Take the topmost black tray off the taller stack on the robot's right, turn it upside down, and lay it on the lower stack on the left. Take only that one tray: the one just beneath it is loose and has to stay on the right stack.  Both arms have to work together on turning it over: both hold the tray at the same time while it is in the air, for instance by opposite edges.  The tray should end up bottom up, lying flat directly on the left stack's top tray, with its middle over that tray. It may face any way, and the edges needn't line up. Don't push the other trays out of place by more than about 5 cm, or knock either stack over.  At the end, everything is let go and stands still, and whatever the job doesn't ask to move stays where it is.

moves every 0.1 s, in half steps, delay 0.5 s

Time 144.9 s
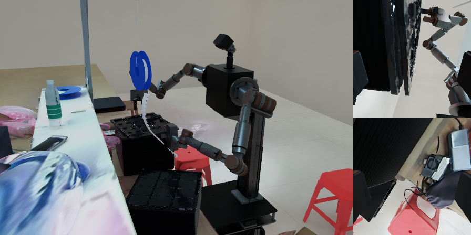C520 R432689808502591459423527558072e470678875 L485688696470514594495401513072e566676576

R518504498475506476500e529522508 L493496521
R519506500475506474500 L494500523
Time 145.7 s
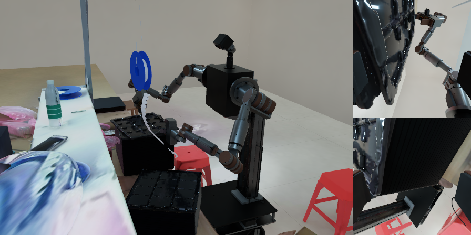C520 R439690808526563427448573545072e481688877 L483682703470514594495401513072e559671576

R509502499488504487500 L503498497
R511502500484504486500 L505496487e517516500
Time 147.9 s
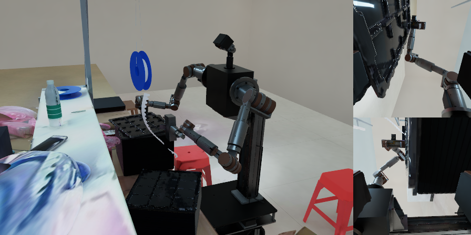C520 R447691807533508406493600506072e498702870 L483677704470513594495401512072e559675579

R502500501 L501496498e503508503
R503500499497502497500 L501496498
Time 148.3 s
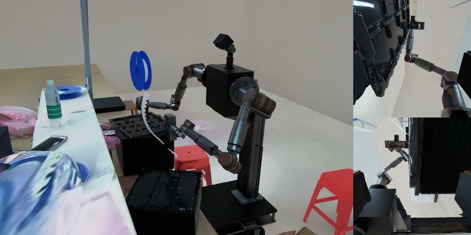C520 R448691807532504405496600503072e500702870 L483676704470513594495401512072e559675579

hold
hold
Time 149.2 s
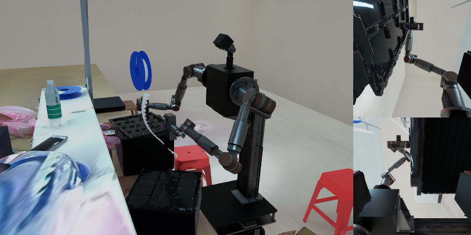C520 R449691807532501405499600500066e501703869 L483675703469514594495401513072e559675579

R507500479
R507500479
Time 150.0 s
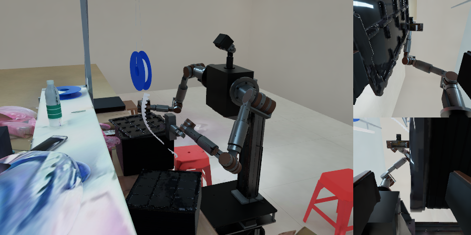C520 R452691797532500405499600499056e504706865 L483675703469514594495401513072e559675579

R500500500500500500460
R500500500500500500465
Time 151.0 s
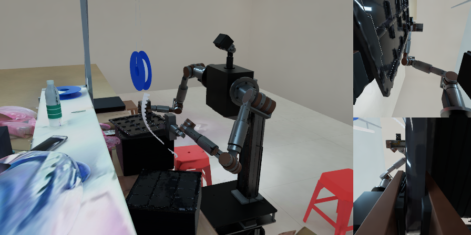C520 R454691794532499405498600499007e505707863 L483675703469514594495401513072e559675579

R500484500
hold
hold
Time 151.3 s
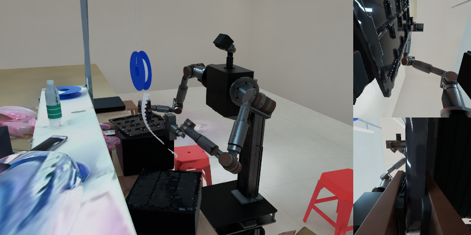C520 R454690794532500405500600500007e505707863 L483675703469514594495401513072e559675579

hold
L503498491500500500494
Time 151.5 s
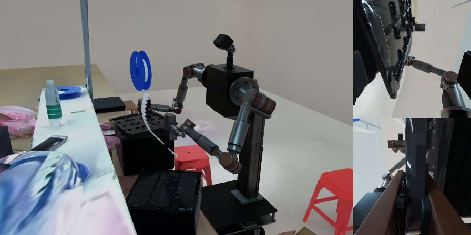C520 R454687794533500405501600500007e505707863 L483675703469514594495401513072e559675579

L505496481500500500494
R500490500 L505486487506500502500
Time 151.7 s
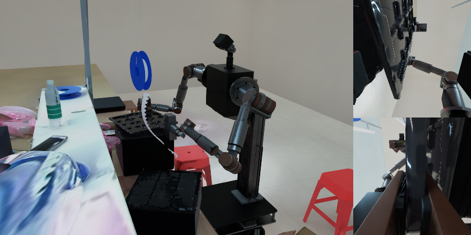C520 R454686794533500405500600500007e504706863 L483675703469514594495401513072e559675579

R498480499 L501476496509500503500
R500478500 L500474500511500504500
R500476500 L502472501513500505500
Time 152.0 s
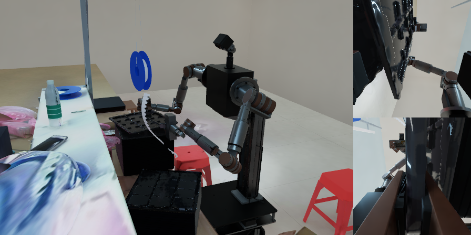C520 R454686794533500405500600500007e504706863 L483675703470513594495401512070e560675579

R500476500 L503472499512498502500
R500482500 L501478498510498502500e506506502
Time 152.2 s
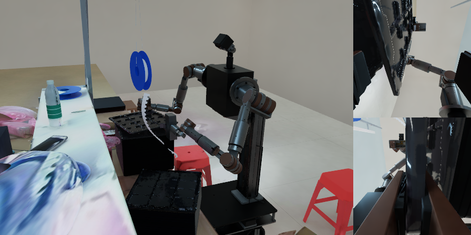C520 R454685794533500405500600500007e504706863 L484674701470512594495401512068e561675578

R500482500 L500492500509500488500
R500476500 L500500500509500476500
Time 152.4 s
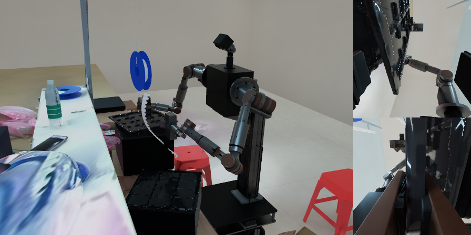C520 R454683794533500405500600500007e503706863 L484671700469509595497400508068e562677578

R500472500501500503493 L502502501508500473500
R501472498 L500502500508500471500
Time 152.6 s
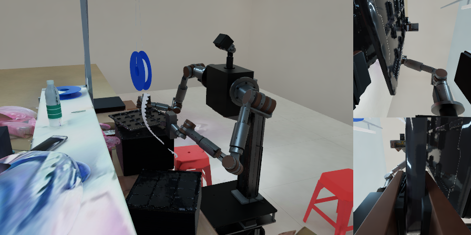C520 R454680794533500405500600500007e503706863 L484668701469504595498400503068e564679580

R500478500 L500500500508500477500
R500478500 L500500500509500474500
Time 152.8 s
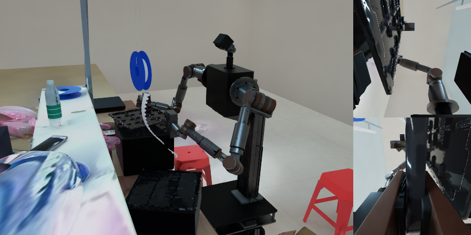C520 R454678794533500405500600500007e502706863 L485666701469500595497400499068e564679580

R498474499 L500500500511500464500
R500474500 L500500500512500462500
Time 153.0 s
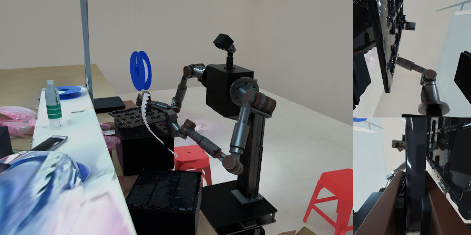C520 R454675794533500405500600500007e501705863 L485665701469500595487401495068e564679579

R500472500 L500500500513502464500
R500476500 L500500500511500470500
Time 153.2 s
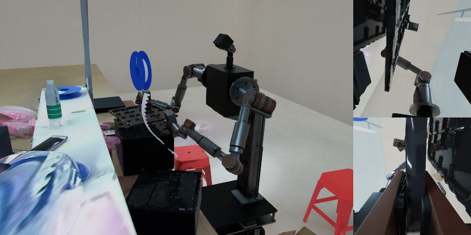C520 R454673794533501405499600500007e500705863 L485666701469500595476403492068e563677578

R500490500491500526493 L500500500518500445500e485462482
R500500500483500553493 L502502501527502418500e480454478
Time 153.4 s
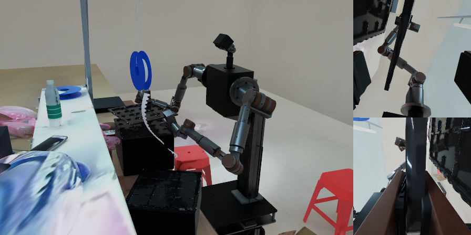C520 R454670794533501405499600500007e499704863 L485665701469500595464407488068e563676577

R498498499479500565493 L500500500529500415500
R498498499474500573493 L500500500527500414500
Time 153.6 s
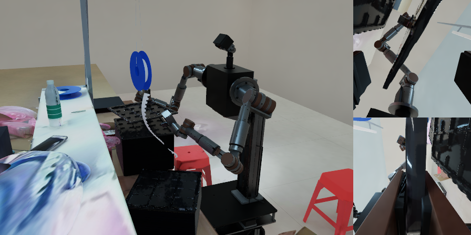C520 R454667794533501405499600500007e498704863 L485666701469500595451414484068e562673576

R501500498473500575493 L500500500527500414500
R501500498475500574493 L500500500529500413500
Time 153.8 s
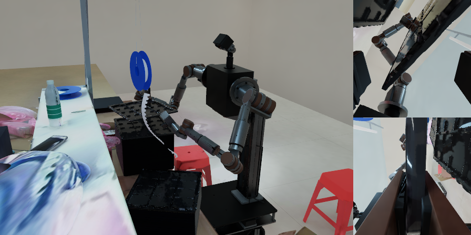C520 R454665794533501405494600499007e497703863 L485666702469499595437425479068e561671575

R498498499478502567493 L501502498525500424500e493482495
R498498499480500556493 L498502499521500435500
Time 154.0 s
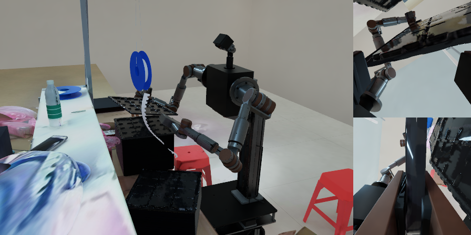C520 R454665794533501406471595491007e496704861 L486665702470499595416453473068e558666573

R500500500490500528493 L496500511510500465500
L492500523
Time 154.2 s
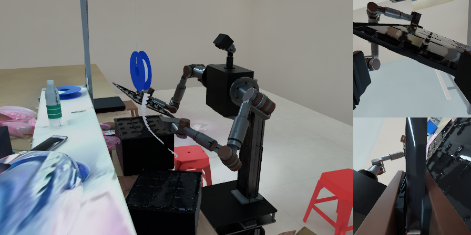C520 R454665794533501405444581482007e496704858 L486665702470499595406487470068e557662572

L492498527
L492500527e484514520
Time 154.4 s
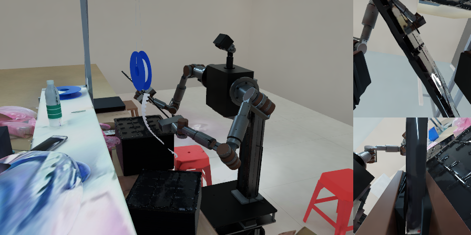C520 R454665794532501405423559475007e495704855 L486665702469499595407522470068e555659571

L494500521e489516517
L495498519
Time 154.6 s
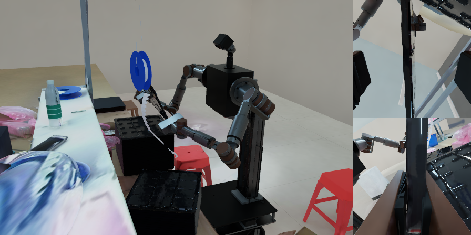C520 R454665794532501405414543471007e495705854 L486665702469499595414543472068e554658571

L494500521
L494500521
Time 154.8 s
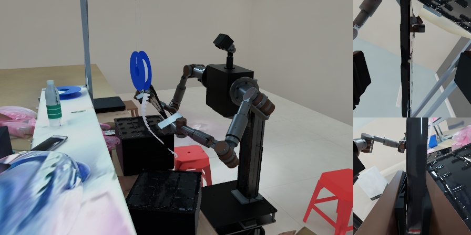C520 R454665794532501405414542471007e495705853 L485665704469500595415544472068e552657572

L494500517
L495500515
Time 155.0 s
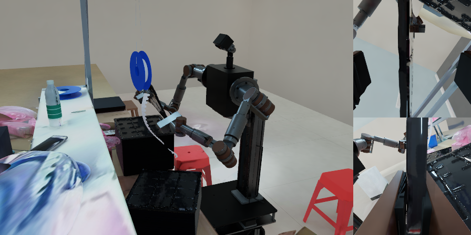C520 R454665794532501405414542471007e495705853 L484665707469500595415544472068e551658574

L496500516
L497500514
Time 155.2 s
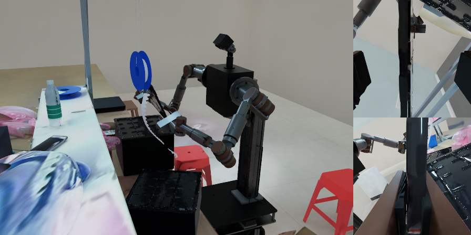C520 R454665794532501405414542471007e495705853 L483665709469500595415544472068e549659575

L497500508
L499500504500500500460e502510505
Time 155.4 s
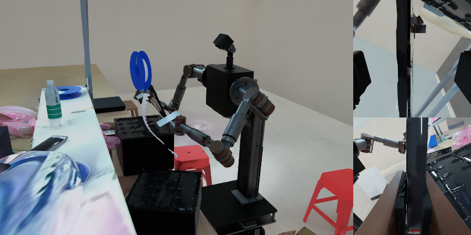C520 R454665794532501405414542471007e495705853 L483665711469500595415544472068e548659577

L499500502500500500460e503510503
L500500500502500501460
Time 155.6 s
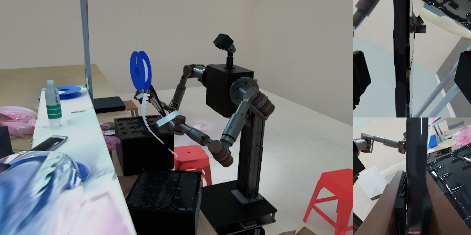C520 R454665794532501405414542471007e495705853 L482665713469500595415544472068e547659578

L500500500502500501469
L500500500500500500489
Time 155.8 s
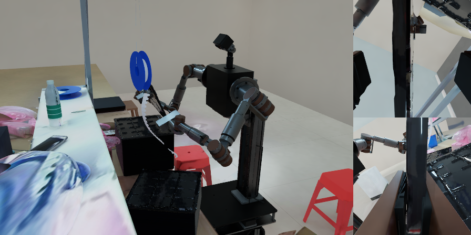C520 R454665794532501405414542471007e495705853 L482665714469500595415544472068e546659579

L500500500500500500491
L500500500500500500491
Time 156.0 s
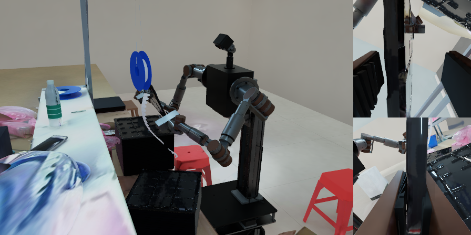C520 R454665794532501405414542471007e495705853 L481665714468500595415544471039e546660579

L500502500500500500491
R500488500497500509493 L500488500497500509491
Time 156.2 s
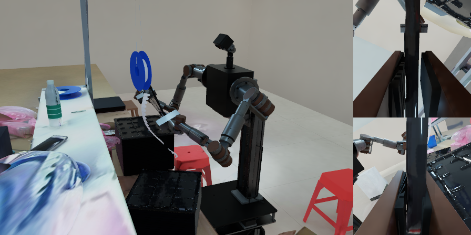C520 R454665794531501405414542472007e495705853 L482664714469499595414544473011e546661580

R500476500494500517493 L500476500494500517491
R500472500491500526493 L500472500491500524491
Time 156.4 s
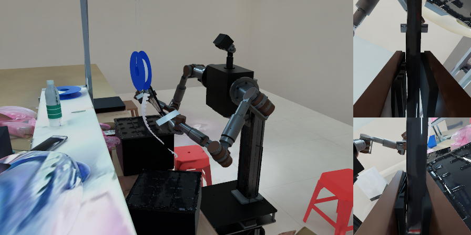C520 R454665794531501405414542472007e495705853 L482665715469499595414544473010e546661580

R500472500490500533493 L500472500488500532491
R498484499484500550493 L500486500484500550491
R498496499479500565493 L500498500479500565491
R500500500476500572493 L500500500476500572491
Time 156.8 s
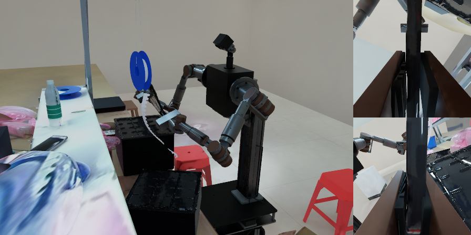C520 R454663794531501405412538472007e494704853 L482663715470499595412539472010e546660580

R500500500473500582493 L500500500473500582491
R501500498473500582493 L498500499473500582491
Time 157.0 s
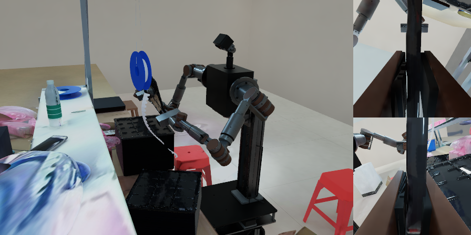C520 R454660794531500405408526470007e493704852 L482660715470499595409528471010e545658579

R501500498473500582493e499500502 L498500499473500582491
R500500500472500583493e501500509 L498498499474500584491
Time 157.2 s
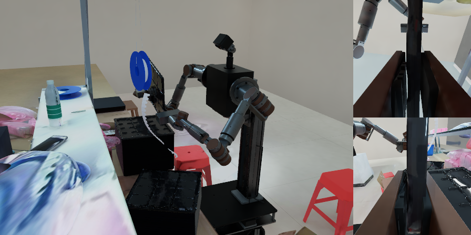C520 R454659794531500405405502469007e491703850 L482659715470500595405504470010e545658579

R500502500475498582493 L500498500475500582491e523556523
R500502500477500575493 L498500499475498576492
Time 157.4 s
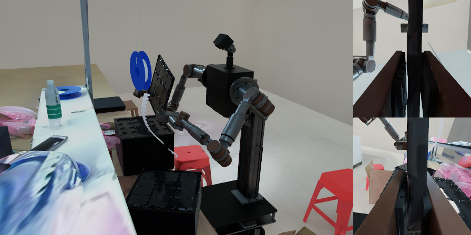C520 R454659794531500405409470471007e491703848 L482660715470500595408472471010e546661580

R500500500477500570493 L500500500477498570492
R500500500482500555493e503500514 L500500500483500553491e514534520
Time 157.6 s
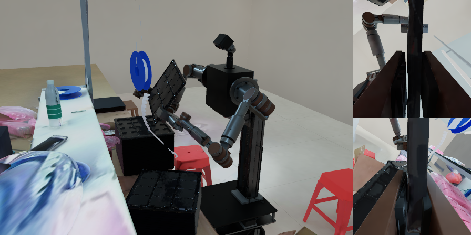C520 R454659794531499405425439476007e490703846 L481660714470501595423440476010e548664581

R498500499486500538493e505502523 L500498500488500538491e512530519
R500504500496500518540 L500496500495500519491
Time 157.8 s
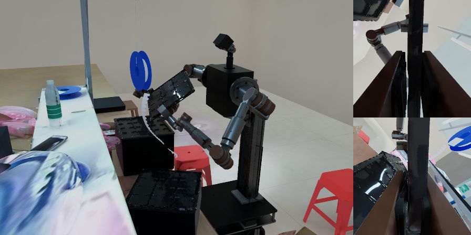C520 R454659794531499405450415484007e490703846 L481661714470501595448416484010e549668582

R500502500499500502540
R500502500500500500540
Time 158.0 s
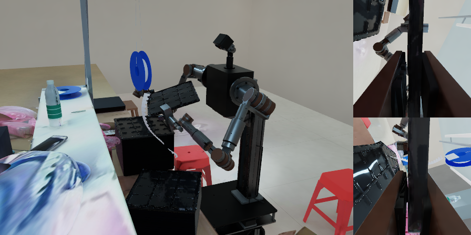C520 R454659794532499405478403493007e490703845 L480661714469501595475403493010e551673584

R500500500500500500525
R500500500500500500509
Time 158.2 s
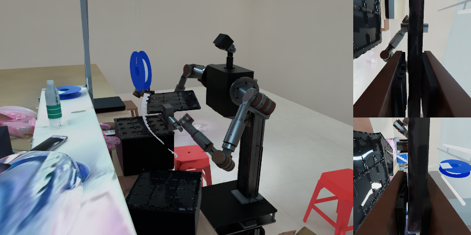C520 R454659794532499405497400500007e490703846 L480661714469501595495400500010e553676586

hold
hold
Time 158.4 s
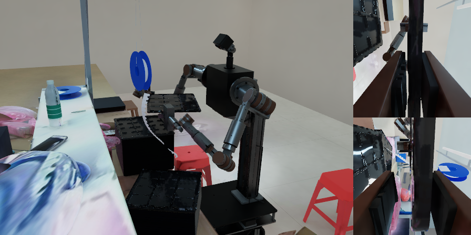C520 R454659794532499405502400501036e490703846 L480661714469501595499400501010e553677587

hold
hold
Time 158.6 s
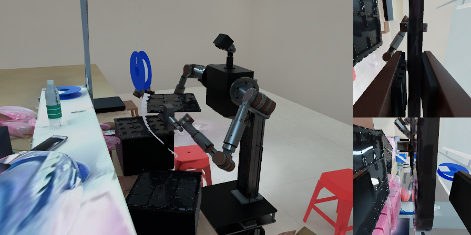C520 R454659794532499405502400501066e490703846 L480661714469501595499400501010e553677587

hold
hold
